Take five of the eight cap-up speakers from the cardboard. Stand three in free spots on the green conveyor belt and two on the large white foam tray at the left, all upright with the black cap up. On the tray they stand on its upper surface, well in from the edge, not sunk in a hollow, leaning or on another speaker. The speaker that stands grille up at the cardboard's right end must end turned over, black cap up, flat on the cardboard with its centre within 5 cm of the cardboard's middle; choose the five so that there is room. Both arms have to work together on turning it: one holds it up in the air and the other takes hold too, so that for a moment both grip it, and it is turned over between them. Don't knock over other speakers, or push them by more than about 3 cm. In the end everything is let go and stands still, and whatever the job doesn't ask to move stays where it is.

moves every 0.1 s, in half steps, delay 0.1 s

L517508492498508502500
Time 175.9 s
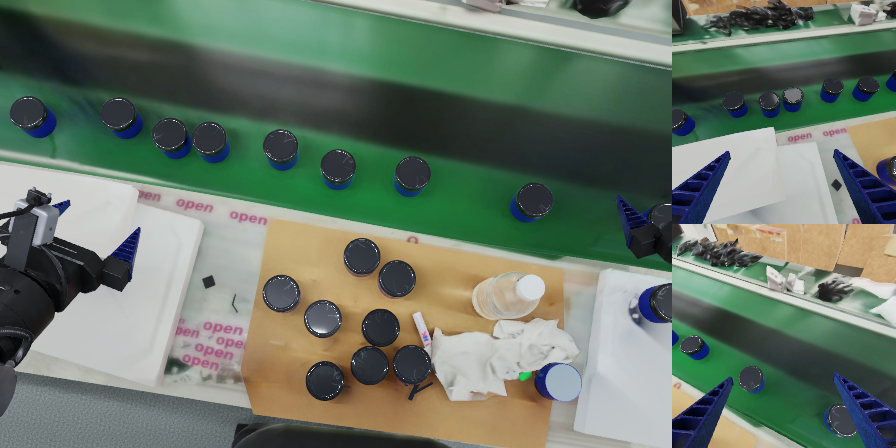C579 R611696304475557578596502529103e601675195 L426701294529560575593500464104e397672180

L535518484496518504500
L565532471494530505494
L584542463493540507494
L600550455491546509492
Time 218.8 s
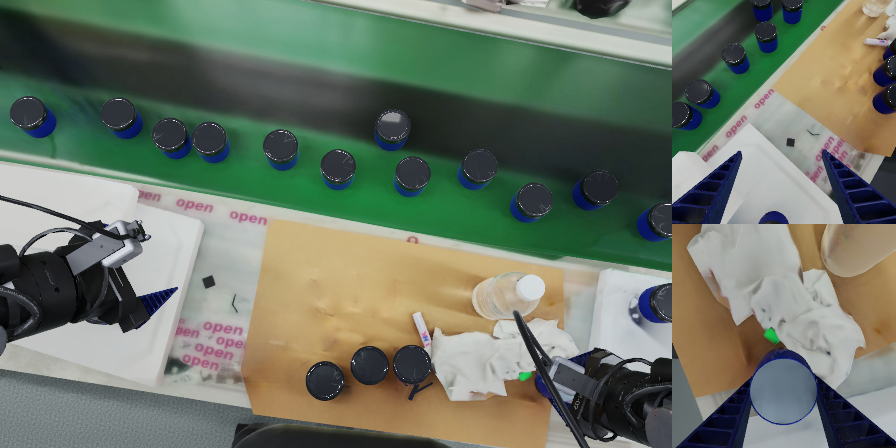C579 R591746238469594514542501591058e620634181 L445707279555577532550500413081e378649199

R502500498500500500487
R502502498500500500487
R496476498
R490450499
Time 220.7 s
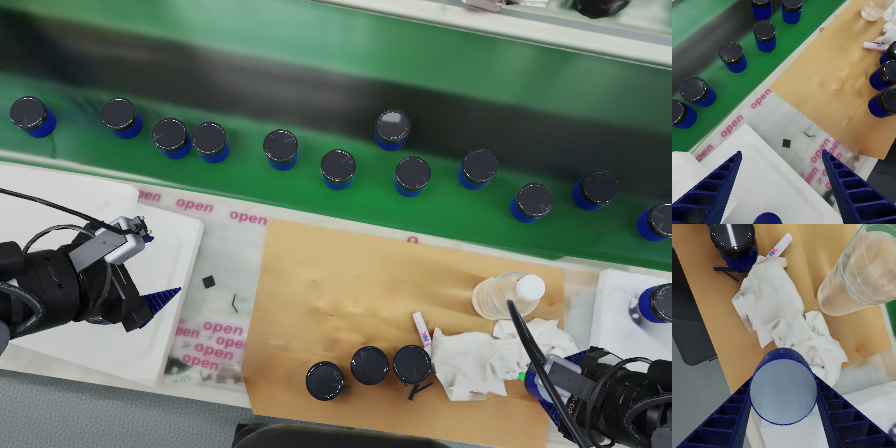C579 R580727238465593514545503589058e620617181 L447707278555578529553494415081e378649203

R439458491498532540490 L561496502453482495500
R433452495499534544490 L567492505451482495500
R431450497499536546490 L569492505447480494500
R428450502497536547490e459560422 L569492509447480494500
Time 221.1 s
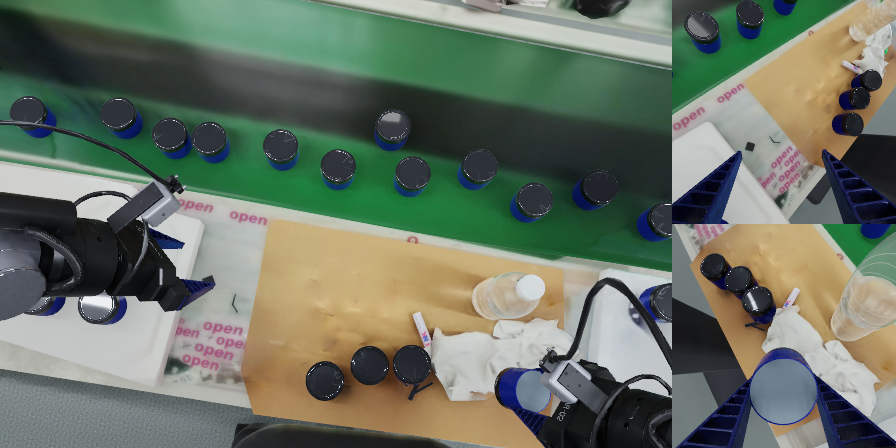C579 R567718237443579524561521577058e616623167 L459706278556582508563464431081e381650223

R426450506497536547490e452570427 L569494507447480494500
R424448520499534548490 L571492506447478494500
R426452522499534548490 L571492506447478494500
R431454534499536548490e449566457 L569492507447478494500
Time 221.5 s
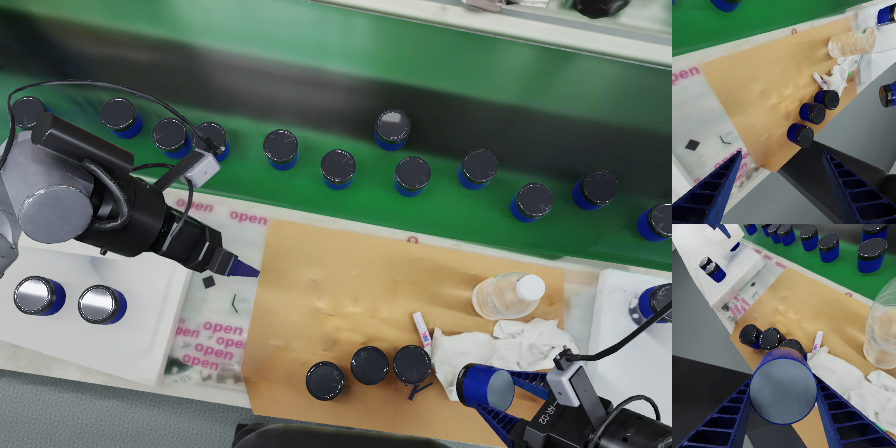C579 R552707239428557540567544559058e607635154 L474705278561578485569439462081e393656241

R432456540497536549490e444572464 L569494505445478494500
R438460555499534548490 L569494505445478492500
R442464563499534548490 L569494507445478494500
R453474571497536549490 L569494505445478494505
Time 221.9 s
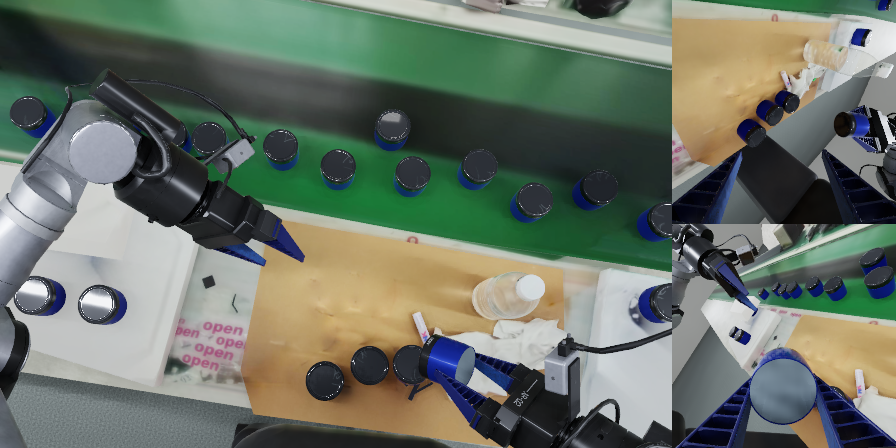C579 R539698249425531559561568541058e597649148 L489703278569564466569427501081e406662251

R462480577497534549490 L569494505445478494505
R474486571499530542490 L566494501445476494500
R480492560498526536490e443566512 L568492499445476494500
R486496542499516524490 L568492495445478494500
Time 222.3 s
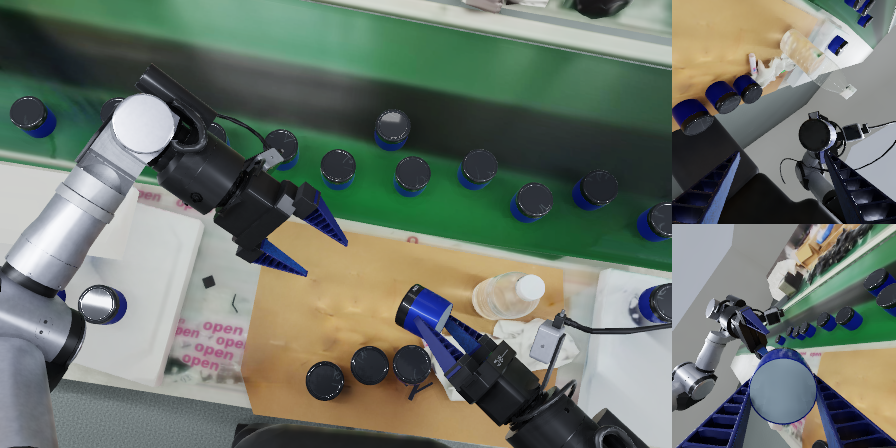C579 R533694263435509576544586527058e587663149 L504701278578545456562433542085e419667256

R491498529500510514490 L570492492445478494500
R498500514499506508490 L559492490453480493500
R498500502 L547494485459482494500
R498500500 L529496489472488497500
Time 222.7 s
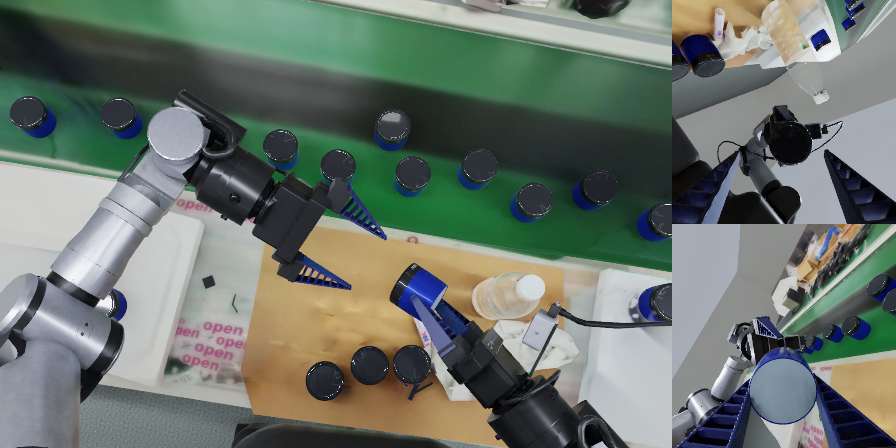C579 R532694269440504580537590524058e582669150 L517699277586524456550452572085e427672254

L519496488484494498500
L510496495492498499500
L504498498
hold
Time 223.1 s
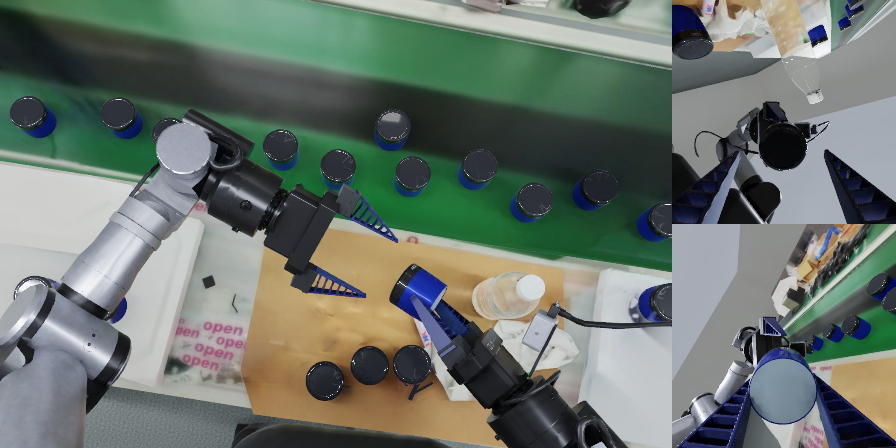C579 R531694268440504580537590524058e582669150 L520698275588519457547460579085e428675252

hold
hold
L513494491
L524492481
L535492472
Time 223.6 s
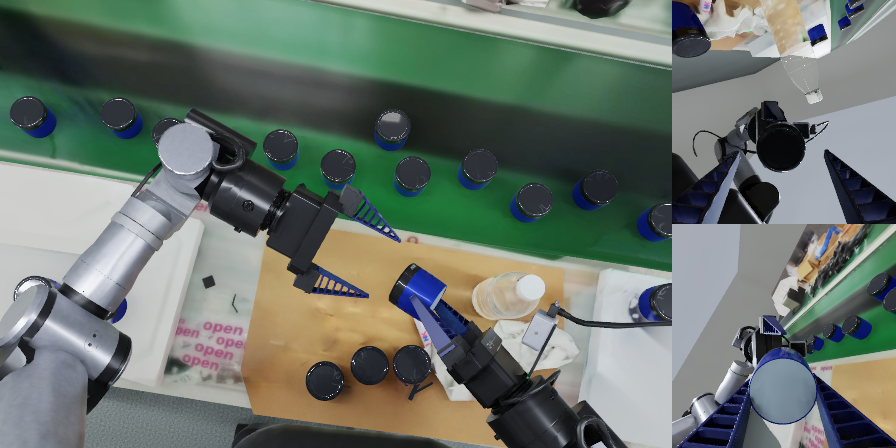C579 R531694268440504580537590524058e582669150 L522697274589518457546461579085e428676251

L541492469
L537492472
L529494475
L518496484
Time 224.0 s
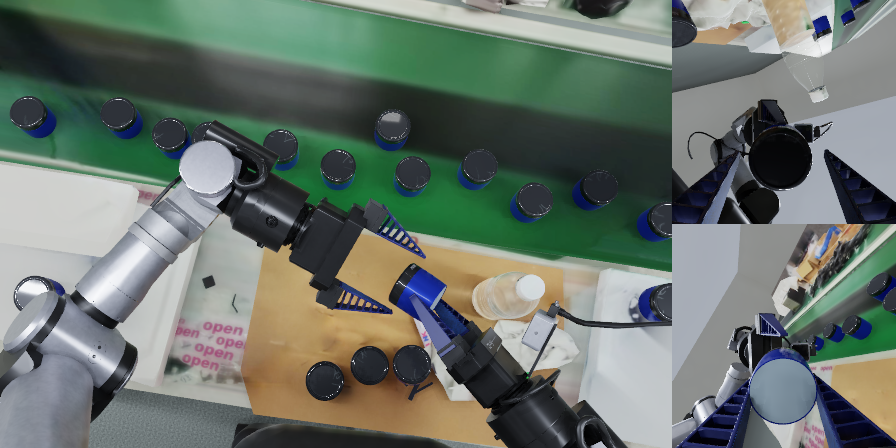C579 R531694269440504580537590524058e582669150 L529696269588518457547461579085e429678249

L513498489
L506500495500498500460
L502500496500500500460
L500502498500500500472
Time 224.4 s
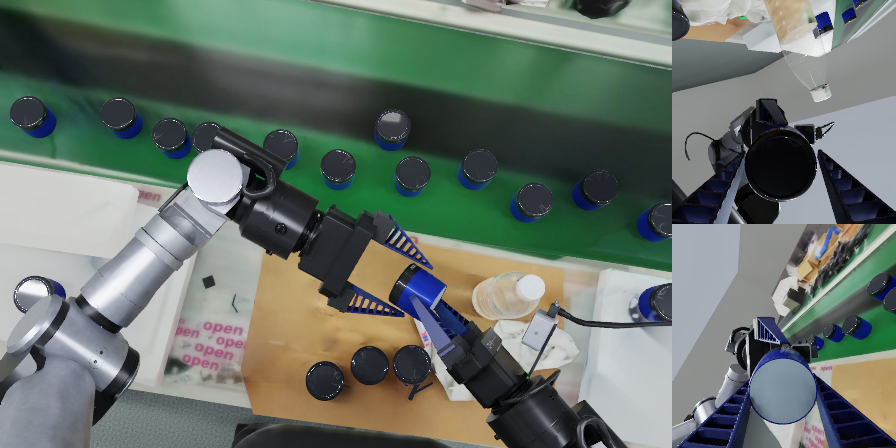C579 R531694269440504580537590524058e582669150 L532695267589518457546460579066e429679249

L500502500500500500486
L500502500500500500486
L500502500500500500486
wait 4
R500500500500500500531
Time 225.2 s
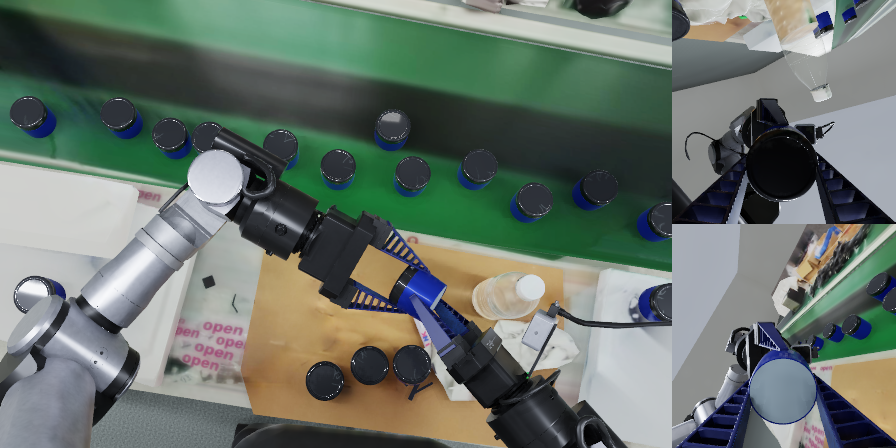C579 R531694269440504580537590523058e582669150 L532695267589518457546460579059e430679248

R500500498500500500531
R502500498500500500521
hold
R521496488
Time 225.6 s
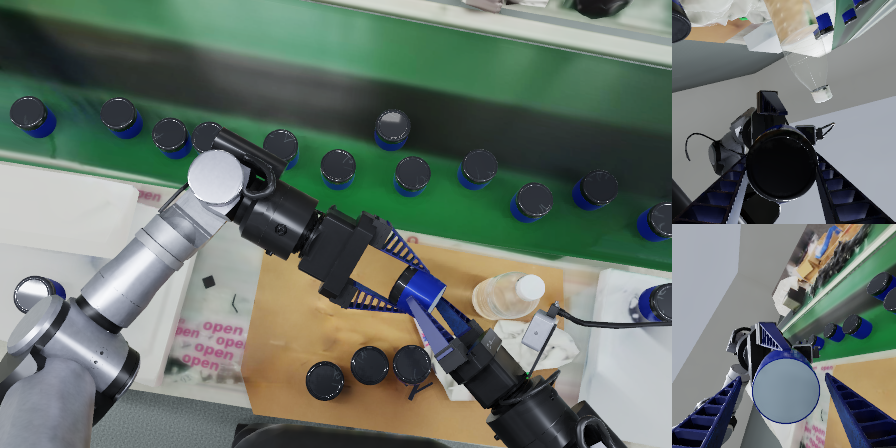C579 R531694268440504580537590524086e582669150 L532696267589518457546460579059e430679248

R536492476
R562488455 L489506507502502500490
R580482437 L475514515504502500490
R586476424 L479520512522514500490
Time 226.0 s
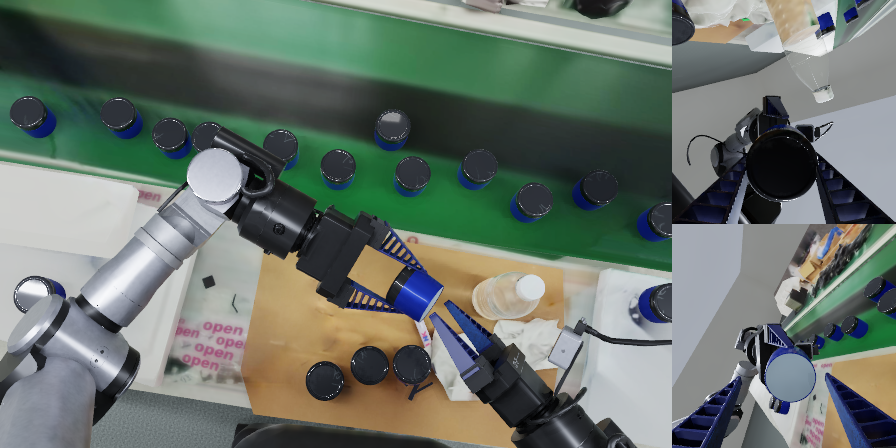C579 R540691261439502579536590525086e581663145 L530697267588518456547460578059e430678249

R580468417 L488522503540526500490
R566470424 L498518498546532501490
R558478437e469470473 L500522496548532501490
R540486459e472492485 L501522494548532499490
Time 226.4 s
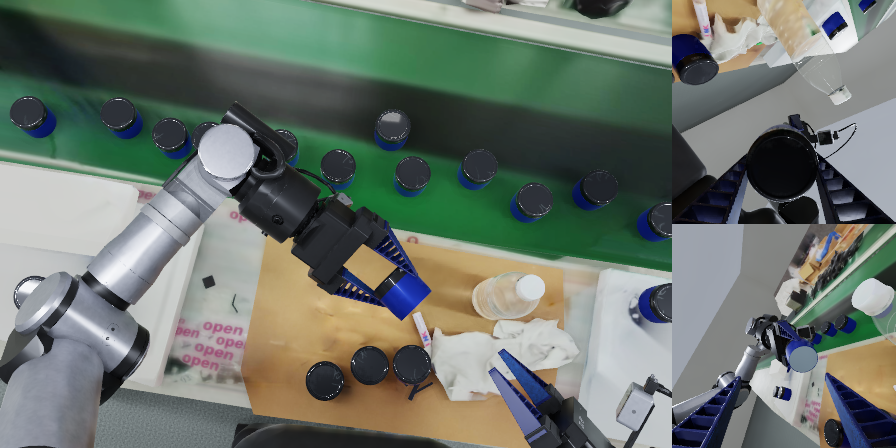C579 R554684246439503580536590524086e577652137 L527702268579532448559440554059e434673255

R527492475 L501522492548532501490
R513496487 L501520494548534501490
R506500495 L501518492548536499490
L503520492548534501490
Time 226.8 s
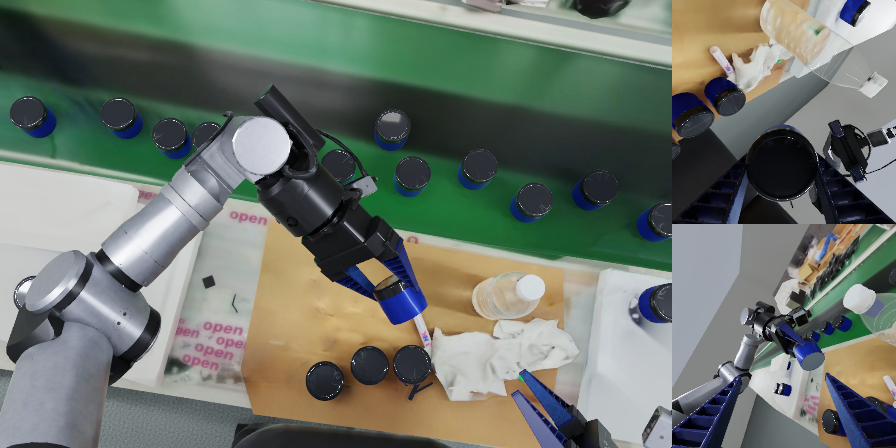C579 R558682241440504580537590524086e574651135 L527707267566551445568428514059e438668260

Re490512501 L503520492550534501490
Re488514501 L503518492550534499490
L501520494550534499490
L501520494550534499490
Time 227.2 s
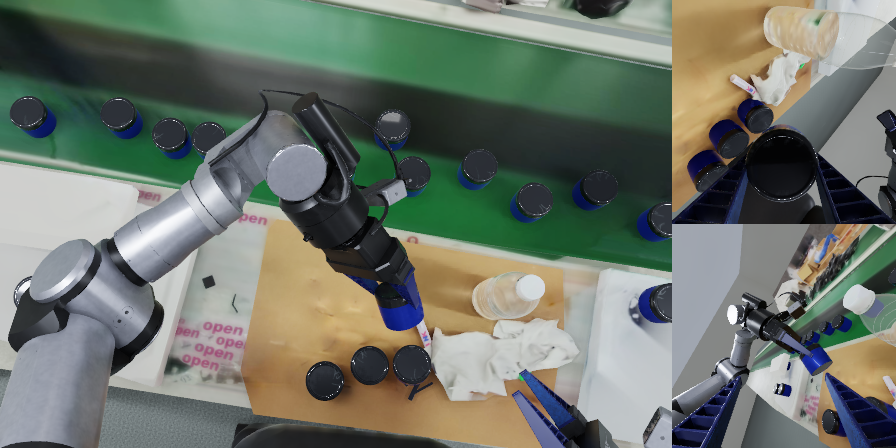C579 R559682241440503580537590524086e573652135 L527712265553570453566431471059e440665262

L501518494548534499490
L501518492548534499490
L501520492550534499490
L501520492550534499490
